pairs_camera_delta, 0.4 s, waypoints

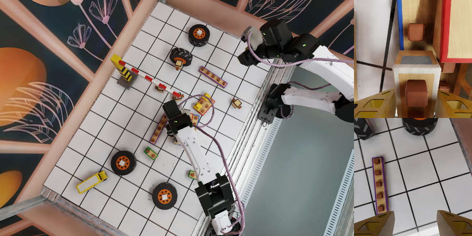R 283 -271 805, -41 -23 88, 69 -71 13, 43. L 9 64 879, 0 17 98, 97 22 -4, 31. Camera 924, 0 -18 -98

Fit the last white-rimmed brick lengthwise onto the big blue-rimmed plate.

R: position x=+0 y=+0 z=+0 grip=-1 | L: position x=+6 y=+23 z=+32 rotation rx=-4.9 ry=+1.8 rz=-0.3 grip=-13
